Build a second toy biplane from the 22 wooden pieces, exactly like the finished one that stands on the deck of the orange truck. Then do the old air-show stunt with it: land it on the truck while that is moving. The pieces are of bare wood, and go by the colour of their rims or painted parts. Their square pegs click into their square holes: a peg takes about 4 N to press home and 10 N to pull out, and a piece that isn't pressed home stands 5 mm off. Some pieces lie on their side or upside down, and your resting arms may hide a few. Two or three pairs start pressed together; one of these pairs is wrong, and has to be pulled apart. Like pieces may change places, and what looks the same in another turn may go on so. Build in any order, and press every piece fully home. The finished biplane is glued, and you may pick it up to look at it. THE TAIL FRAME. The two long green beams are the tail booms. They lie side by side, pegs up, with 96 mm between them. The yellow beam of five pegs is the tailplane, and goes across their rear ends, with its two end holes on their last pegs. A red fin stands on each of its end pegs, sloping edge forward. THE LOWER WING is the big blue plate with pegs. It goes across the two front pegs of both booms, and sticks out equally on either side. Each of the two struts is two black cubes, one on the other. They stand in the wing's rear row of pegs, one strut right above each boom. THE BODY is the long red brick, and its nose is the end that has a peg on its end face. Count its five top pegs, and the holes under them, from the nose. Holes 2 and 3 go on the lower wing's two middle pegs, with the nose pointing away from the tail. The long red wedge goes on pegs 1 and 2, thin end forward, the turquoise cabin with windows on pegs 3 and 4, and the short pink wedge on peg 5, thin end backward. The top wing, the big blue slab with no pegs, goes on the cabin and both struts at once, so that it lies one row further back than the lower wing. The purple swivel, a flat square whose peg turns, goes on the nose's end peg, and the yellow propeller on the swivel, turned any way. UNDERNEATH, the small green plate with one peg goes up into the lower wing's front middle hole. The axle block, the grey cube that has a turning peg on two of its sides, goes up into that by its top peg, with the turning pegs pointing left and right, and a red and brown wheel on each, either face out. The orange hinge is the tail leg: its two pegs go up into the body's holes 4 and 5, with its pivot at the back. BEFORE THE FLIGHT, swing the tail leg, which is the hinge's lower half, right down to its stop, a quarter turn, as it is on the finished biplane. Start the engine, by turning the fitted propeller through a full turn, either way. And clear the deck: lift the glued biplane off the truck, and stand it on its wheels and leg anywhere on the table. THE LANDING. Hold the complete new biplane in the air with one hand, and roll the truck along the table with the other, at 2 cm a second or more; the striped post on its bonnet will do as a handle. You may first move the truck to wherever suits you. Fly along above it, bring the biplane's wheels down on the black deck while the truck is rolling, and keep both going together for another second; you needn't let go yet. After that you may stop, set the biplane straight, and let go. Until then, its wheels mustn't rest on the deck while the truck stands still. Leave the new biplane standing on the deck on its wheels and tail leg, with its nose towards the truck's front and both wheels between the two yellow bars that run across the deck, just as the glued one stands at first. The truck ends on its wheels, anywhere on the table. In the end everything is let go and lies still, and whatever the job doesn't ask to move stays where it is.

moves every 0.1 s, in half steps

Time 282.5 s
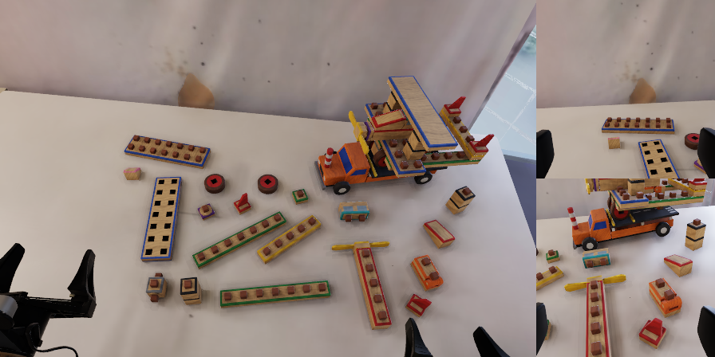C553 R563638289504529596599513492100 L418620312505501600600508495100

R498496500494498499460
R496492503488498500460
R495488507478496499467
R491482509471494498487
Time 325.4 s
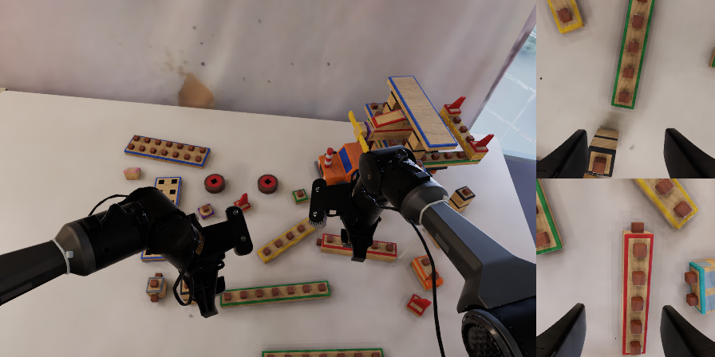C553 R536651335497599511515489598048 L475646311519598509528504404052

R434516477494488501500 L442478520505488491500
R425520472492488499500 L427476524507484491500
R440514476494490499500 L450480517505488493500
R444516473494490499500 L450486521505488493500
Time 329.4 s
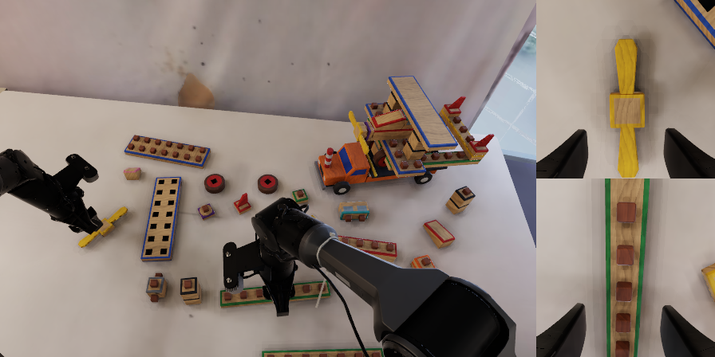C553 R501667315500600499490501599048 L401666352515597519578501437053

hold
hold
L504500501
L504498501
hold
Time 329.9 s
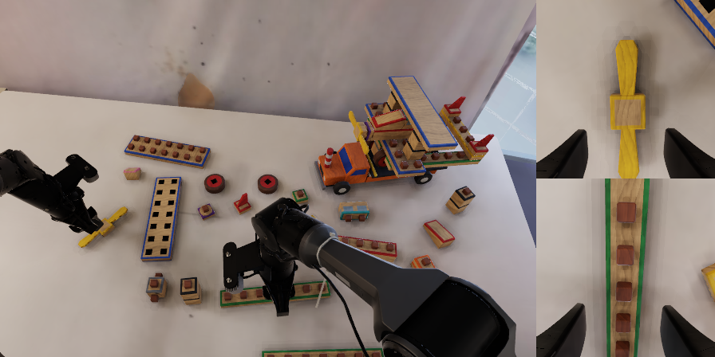C553 R501667315500600499490501599048 L401667352515597520578501437053

hold
hold
R502516500 L504516501500498498500
R502532500 L506532501
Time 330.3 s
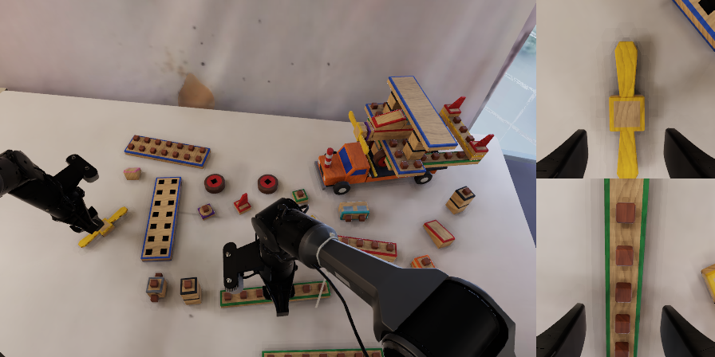C553 R501667316500600499490501599048 L402667353516597519578500438053

R502530500 L506530501
R502532500 L506532503
R500530500 L507532505
R500530500 L507532505
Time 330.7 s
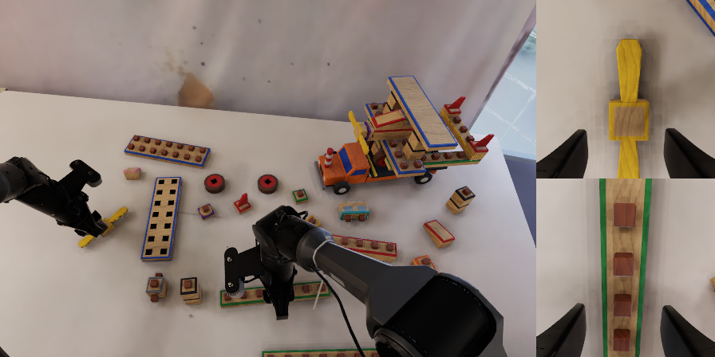C553 R501673316500600499490501599048 L401672353516597520579499439053

R502526498 L508526503
R502522498 L508522503
R500520498 L508520503
R500520498 L508522503
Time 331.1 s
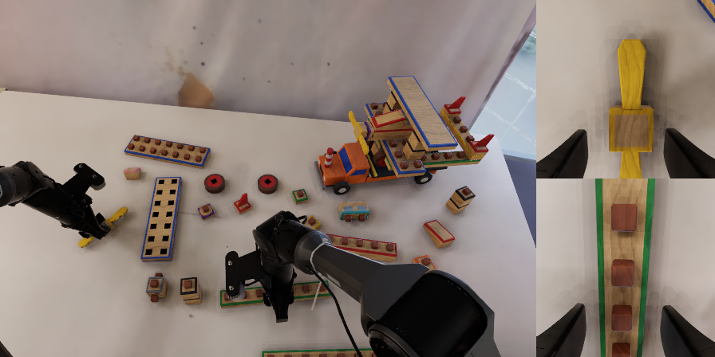C553 R501676316500600499490501599048 L402676354516597520579499439053

R502520498 L510522501
R502518498 L510520501
R502512498 L508514499
R502508498 L508508499
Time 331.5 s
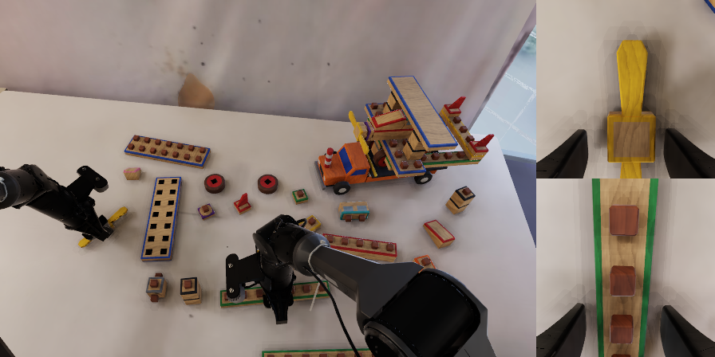C553 R501678316500600499490501599048 L402678354516597520579499439053

R502504498 L506504497
R502502498 L506504497
R502502498 L506504497
R502502498 L506504497
L506502497
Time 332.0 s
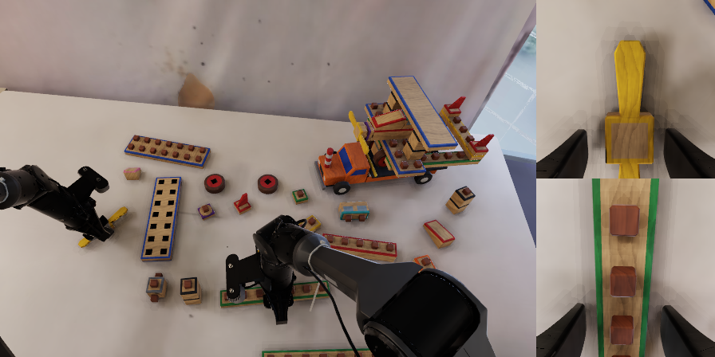C553 R501678315500600499490501599048 L403678354516597520579499438053

L504502499
hold
hold
hold
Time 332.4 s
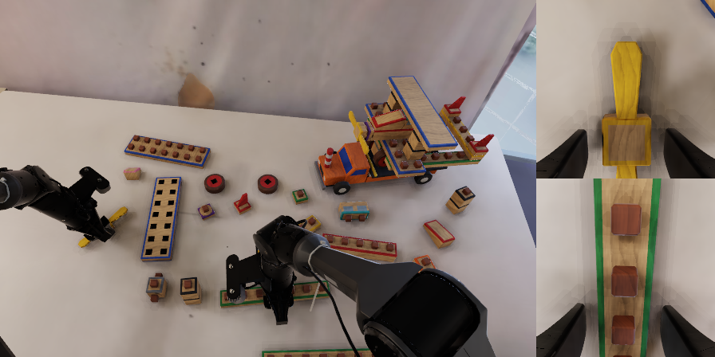C553 R501679315500600499490501599048 L403678354516597520579499438053

R500500500500500500460 L500500500500500500460
R500500500500500500460 L500500500500500498460
R500500500500500500465 L500500500500500498461
R500500500500500500469 L500500500500500500470
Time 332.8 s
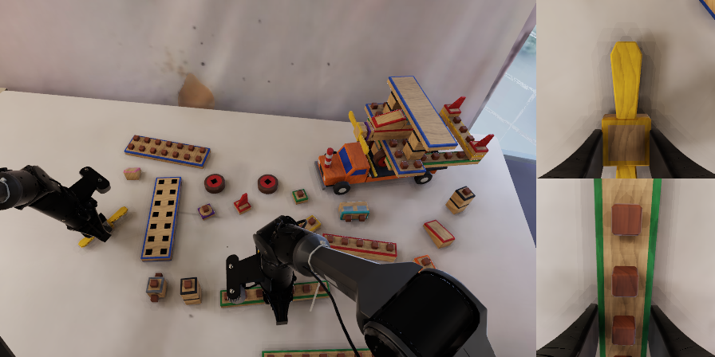C553 R501679315500600499490501599031 L403678354516597520578499438030

R502482500500500500469 L502478498500500500470
R502464500500500500469 L500458498498500498470
R521454503500502500490 L521442507498502498490
R540444511 L541432519498506500490
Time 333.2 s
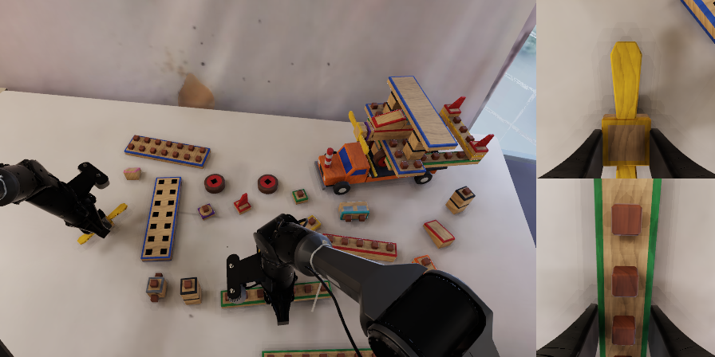C553 R502676315500600498490502599031 L405674355517597519578498438030

R536452513502502502490 L539444521498506502490
R555470515502504500490 L551456521498508502490
R566486511502506500490 L560462524498508502490
R576492512502506500490 L570462527498508502490
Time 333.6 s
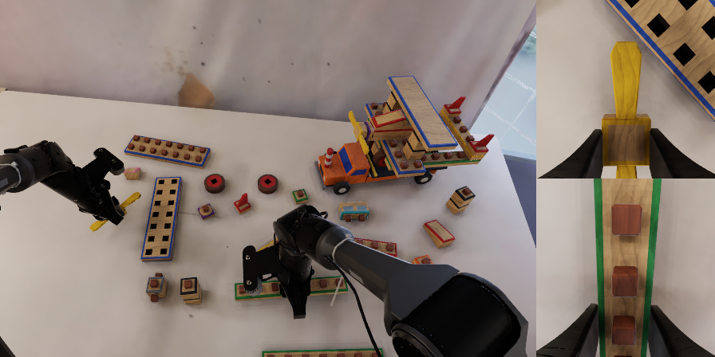C553 R511672316500600498493502600031 L414668359518597517575498434030

R569500515504506501490 L576466526498510502490
R558506514506504501490 L580472521498512502490
R552510513506504501490 L579478519498512502490
R534518510 L581484515500514502490
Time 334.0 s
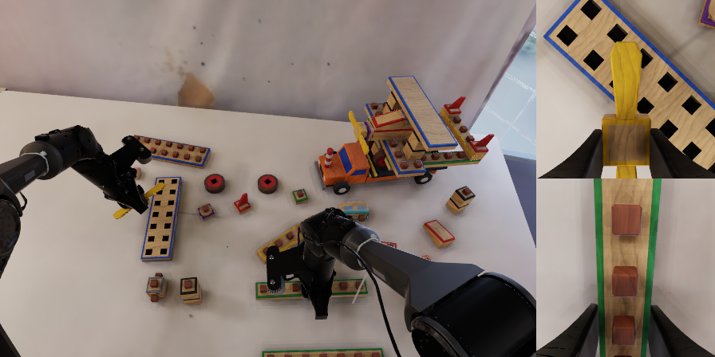C553 R520675316500600498497502600031 L428664363519597516571498429030

R519522509 L581486515500516502490
R509526509 L581490513500518502490
R507518509 L582492511502520502490
R507510507 L584496507502520502490
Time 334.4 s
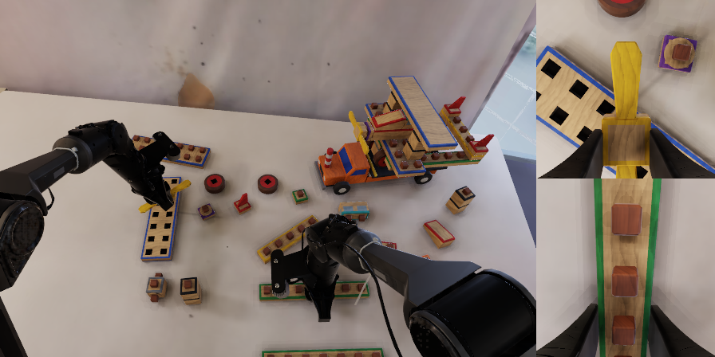C553 R521679317500600500497500600031 L442663365520597515563499422030

R507502507 L583498505504522501490
R505502507 L553496505502514502490
R505502507 L545500504502512502490
R507502507 L543502502502512502490
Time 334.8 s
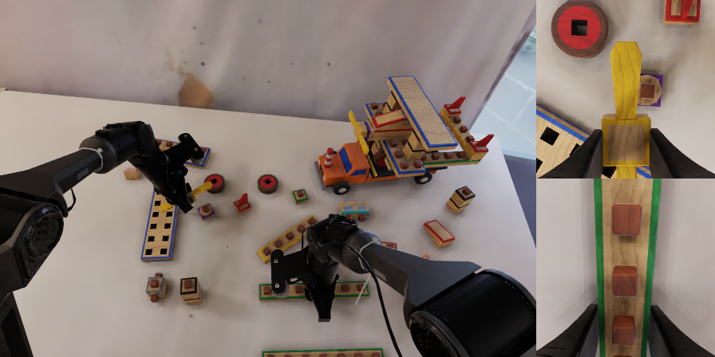C553 R521679317500600500497500600031 L452664365522597514556499417030

R507502507 L541502502504512501490
R505502505 L540502501504510501490
R505502505 L529498504504508501490
R505502505 L517502508504504501490
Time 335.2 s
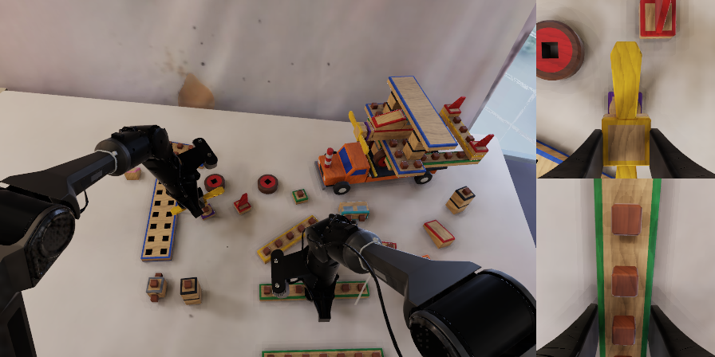C553 R521679317499600500497500600031 L458666364522597512550499414030

R505502505 L508506511
R505500503 L505510509504502499490
R505502503 L503512510
R503502504 L505512507
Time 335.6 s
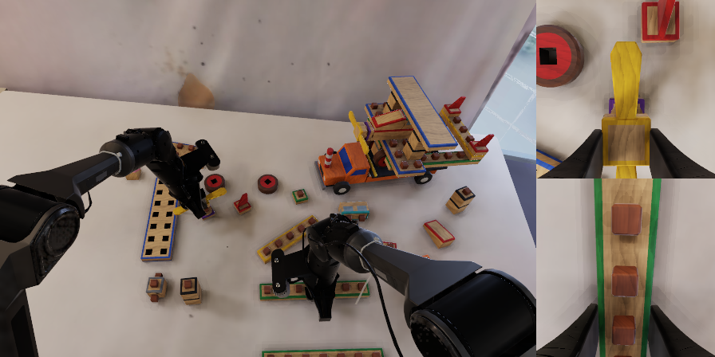C553 R521679317499600500496500600031 L459668365522597512550500413031

L506514503
L506510501
L504506501
L505500503
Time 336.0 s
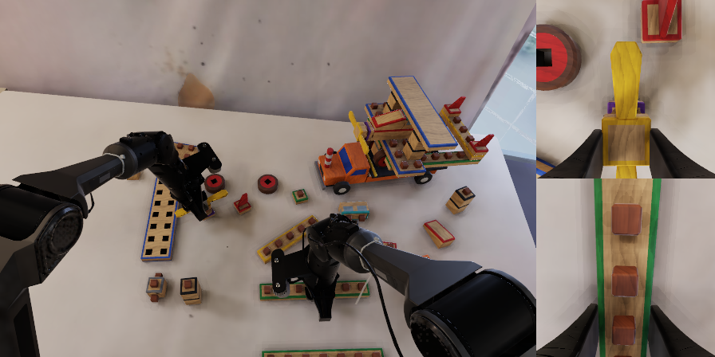C553 R521679317499600500496500600031 L459670365522597512550500413031

L503498504
L502498502
L503496504
L502496502
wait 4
R504500501 L502500502502502502490
R506500501 L506502503
R506500501 L504504501
